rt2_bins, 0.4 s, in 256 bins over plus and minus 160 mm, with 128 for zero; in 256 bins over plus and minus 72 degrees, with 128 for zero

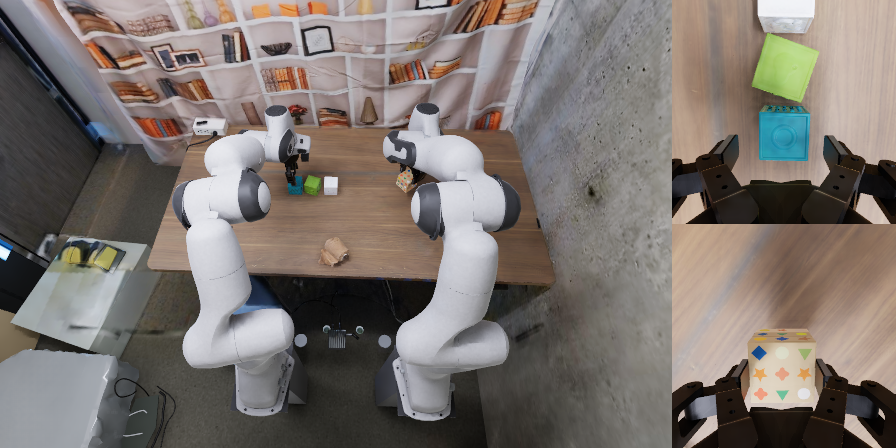R 661 -239 126, 0 0 -100, -78 -62 0, 53. L 680 203 92, 0 -7 -100, -100 -1 0, 75. Camera -185 13 1197, 50 2 -86, 2 -100 0

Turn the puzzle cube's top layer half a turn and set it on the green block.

0 115 158 158 128 128 118 215 121 125 145 110 126 130 16
